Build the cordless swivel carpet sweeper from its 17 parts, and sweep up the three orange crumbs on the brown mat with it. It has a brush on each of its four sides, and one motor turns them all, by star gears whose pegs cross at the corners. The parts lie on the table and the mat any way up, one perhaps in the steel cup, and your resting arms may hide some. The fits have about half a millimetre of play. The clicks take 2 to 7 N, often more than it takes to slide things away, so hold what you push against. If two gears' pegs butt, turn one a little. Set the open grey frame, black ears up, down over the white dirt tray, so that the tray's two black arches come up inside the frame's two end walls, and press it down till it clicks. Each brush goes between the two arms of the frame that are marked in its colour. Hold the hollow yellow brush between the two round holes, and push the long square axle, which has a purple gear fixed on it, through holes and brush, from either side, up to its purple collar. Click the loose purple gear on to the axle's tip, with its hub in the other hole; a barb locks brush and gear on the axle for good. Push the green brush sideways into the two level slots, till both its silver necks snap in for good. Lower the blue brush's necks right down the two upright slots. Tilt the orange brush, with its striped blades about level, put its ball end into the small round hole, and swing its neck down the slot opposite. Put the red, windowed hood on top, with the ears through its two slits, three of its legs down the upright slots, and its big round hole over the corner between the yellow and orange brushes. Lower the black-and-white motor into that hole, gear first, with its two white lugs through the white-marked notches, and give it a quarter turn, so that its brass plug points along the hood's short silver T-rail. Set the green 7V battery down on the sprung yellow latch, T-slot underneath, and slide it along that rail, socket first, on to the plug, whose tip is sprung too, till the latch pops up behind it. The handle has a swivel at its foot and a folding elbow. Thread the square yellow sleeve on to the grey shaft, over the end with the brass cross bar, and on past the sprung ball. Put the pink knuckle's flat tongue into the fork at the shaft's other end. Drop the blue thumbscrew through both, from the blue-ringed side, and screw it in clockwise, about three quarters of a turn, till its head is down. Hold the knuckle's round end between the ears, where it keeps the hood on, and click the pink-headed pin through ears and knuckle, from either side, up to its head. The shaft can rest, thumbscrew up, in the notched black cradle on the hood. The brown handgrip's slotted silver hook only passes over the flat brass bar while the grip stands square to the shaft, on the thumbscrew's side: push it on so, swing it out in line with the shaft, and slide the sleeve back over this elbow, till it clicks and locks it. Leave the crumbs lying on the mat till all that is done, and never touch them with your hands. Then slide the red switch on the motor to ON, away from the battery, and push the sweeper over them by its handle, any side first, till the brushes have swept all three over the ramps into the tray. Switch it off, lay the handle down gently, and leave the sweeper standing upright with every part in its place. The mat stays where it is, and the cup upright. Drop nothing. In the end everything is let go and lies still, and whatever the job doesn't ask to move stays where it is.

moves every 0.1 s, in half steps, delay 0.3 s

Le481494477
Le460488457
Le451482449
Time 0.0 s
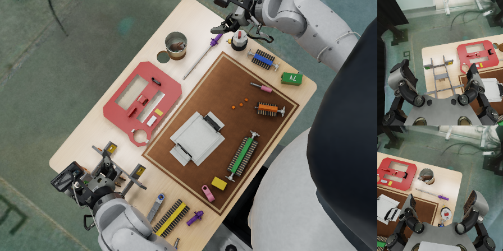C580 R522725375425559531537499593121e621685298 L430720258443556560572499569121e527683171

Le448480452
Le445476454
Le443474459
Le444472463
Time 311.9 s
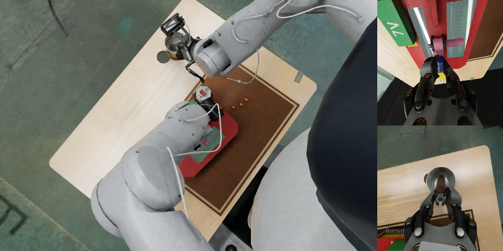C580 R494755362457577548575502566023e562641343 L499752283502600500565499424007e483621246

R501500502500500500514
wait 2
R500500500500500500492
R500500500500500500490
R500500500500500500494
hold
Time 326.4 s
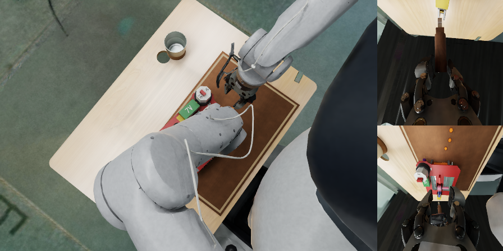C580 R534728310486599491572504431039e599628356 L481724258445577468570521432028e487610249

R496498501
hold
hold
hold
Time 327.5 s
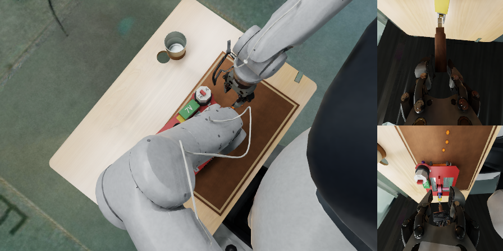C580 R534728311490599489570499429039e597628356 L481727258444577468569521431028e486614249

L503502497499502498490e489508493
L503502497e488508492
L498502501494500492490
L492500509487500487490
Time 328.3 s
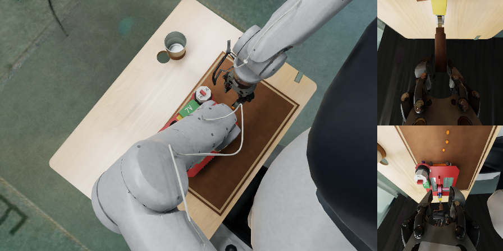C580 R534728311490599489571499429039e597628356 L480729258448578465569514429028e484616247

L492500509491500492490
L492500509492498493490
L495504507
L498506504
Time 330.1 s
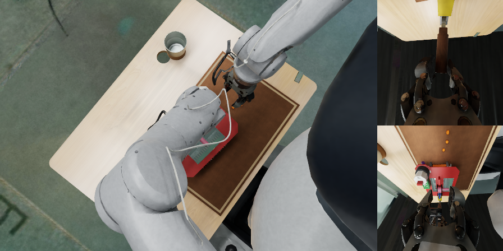C580 R534728311490599489571499429039e597628356 L475730262454577457571503430028e484620247

L519518498502500493490
L519518498502500493490
L517518496502500493490
L517518496502500493490
L519518498502500493490
L519518498502500493490
L519518498502500493490
L519516498502500493490
L519516498502500493490
L519512498502500493490
L519508498502500493490
L516504497502498493490
L513500497
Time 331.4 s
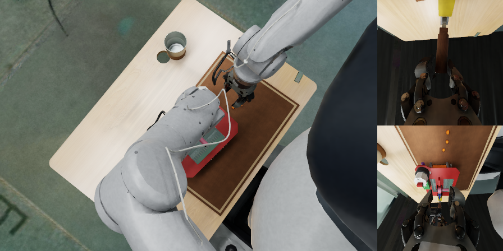C580 R534728311490599489571499429039e597628356 L475730262454577456571503430028e483620246

L512498498
L512494498
L509496498
L502496499
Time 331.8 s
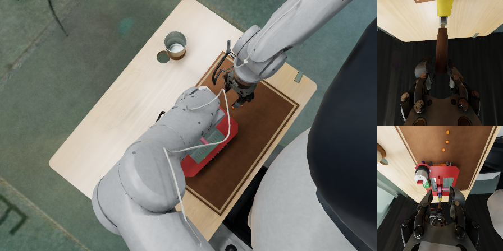C580 R534728311490599489571499429039e597628356 L476730262455578457572503430028e483620246

hold
hold
hold
hold
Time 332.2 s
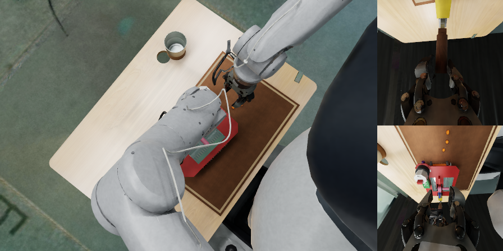C580 R534728311490599489571499429039e597628356 L477730262457579457572502431028e483619246

hold
L500500497503500500490
L501500494506500501490
L501500494508500501490
L502498496508498501490
L502500496
L502502499503500500490
hold
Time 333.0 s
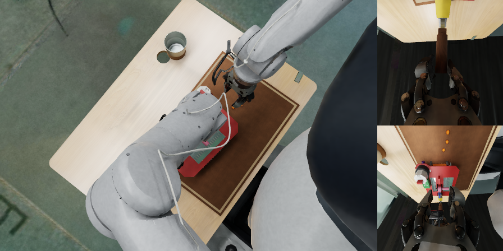C580 R534728311490599489571499429039e597628356 L478729261457581460573505431028e481617245

L500504500
hold
hold
hold
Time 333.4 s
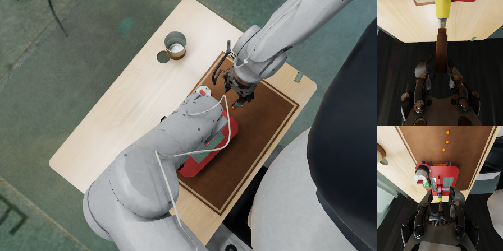C580 R534728311490599489571499429039e597628356 L478729260457581461573506432028e481616245

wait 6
L501500502
L501502502
hold
L503504500
L503506500
L501508502
L503506500
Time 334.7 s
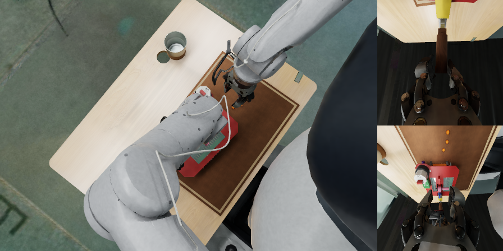C580 R534728311490599489571499429039e597628356 L478730260456581461573507432028e481617245

hold
hold
hold
hold
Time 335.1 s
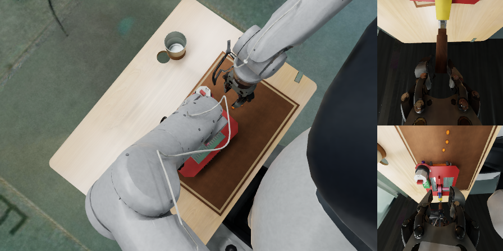C580 R534728311490599489571499429039e597628356 L478731260456581461573507432028e481618245

L500502500
L500506500
L500508500
L500508500
L500508500
L500508500
L500506500
hold
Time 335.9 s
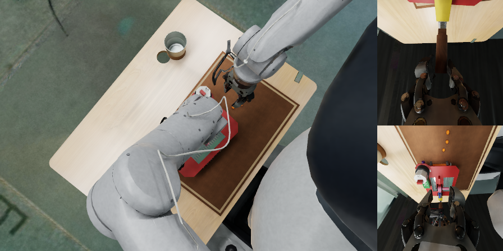C580 R534728311490599489571499429039e597628356 L478732260456581462573507432028e481619245

hold
hold
L492502493508502491490
L486504486517502483490
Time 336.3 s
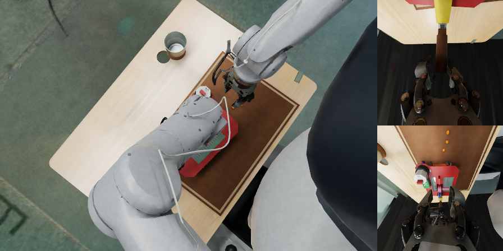C580 R534728311490599489571499429039e597628356 L478733260457582462573507432028e481619244

L482504481524500478490
L481506480525500477490
R481510482 L482508481524498478490
R461520462 L485508481520498481490
R454524450 L486508483519500482490
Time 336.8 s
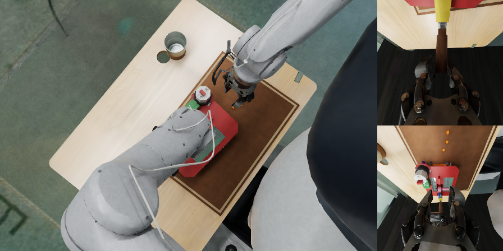C580 R534728311490599489571499429039e596628356 L475734258466590473572507431028e473614238

R453526448500496500500 L486510483519500482490
R450526448 L486510483520498481490
R453526448 L486512483519498482490
R453526448 L487512484519498482490
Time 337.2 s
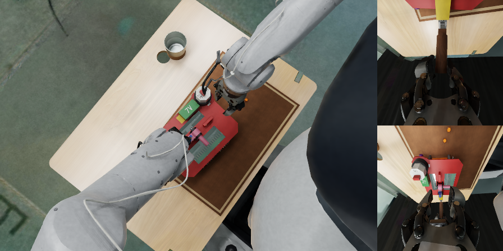C580 R526731305490599490570500429039e586632354 L472736254479597487573507432028e464609226

R453526448502498499500 L487514484519498482490
R453526448 L487514484519498482490
R452526447 L489514486519500482490
R451526449 L489516486518498481490
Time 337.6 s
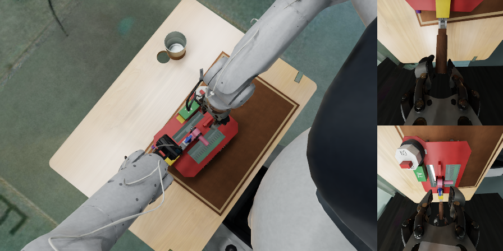C580 R518736296490599490571500429039e575637350 L469738252490600499574506433028e459608216

R453526448 L489516486518498481490
R453526448501498502500 L489518486519498482490
R452526447 L489520486519498482490
R453524448e464538447 L489518486519498482490
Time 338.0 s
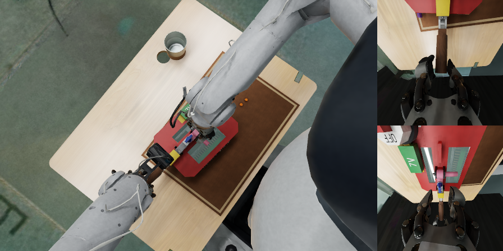C580 R506741286490599491571501430039e562643342 L467741249506599514575505434028e455609204

R453524448e467538444 L490520488519498482490
R453528445 L490522488519498482490e499528480
R454526447500498500500 L491522489516498482490e500530484
R475514466 L491526489519500479490
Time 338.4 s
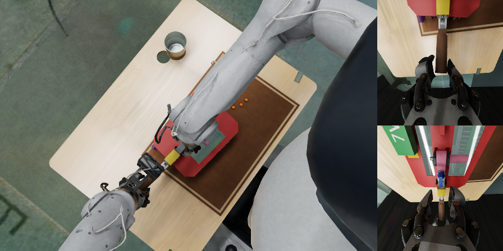C580 R496746277489599492572502431039e553649332 L465745247519594528575505434028e453614196

R493504485 L491532489527500476490
L491536489527498473490
L494536489524498475490
L495526494514498486490
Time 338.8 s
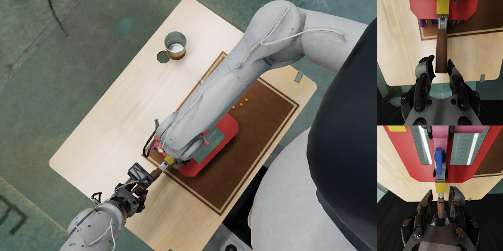C580 R490750269489599492572502431039e548653323 L463750245532585542576504435028e454622192

L496522495511500488490
Re506512498 L497518500514500489490
Re506512498 L497522497512500490490
L500518497511500488490
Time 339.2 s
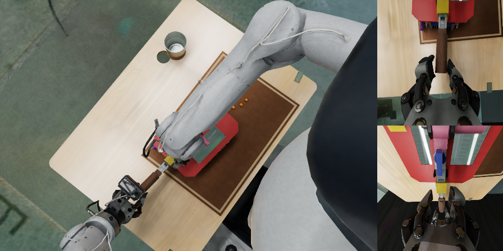C580 R490750269489599492572502431039e548653323 L462755244544571555576502436028e457635190

L499512498508500494490
L499514498506500495490
L498514501508500491490
L500516500510500490490
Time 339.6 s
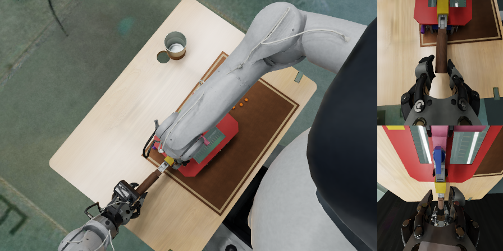C580 R490750269489599491573502431039e549654323 L462758244550563560576501436028e460644192

L502512499506498495490
L502506499
L498502501
hold
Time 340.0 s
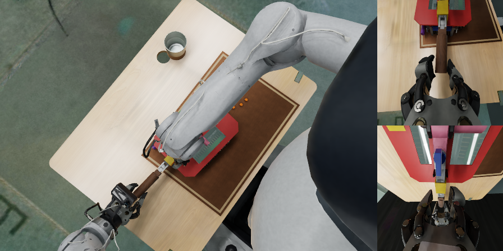C580 R490750269489599491572502431039e549655323 L462761244553555564576501436028e466654193

hold
hold
hold
R499516498500500497500
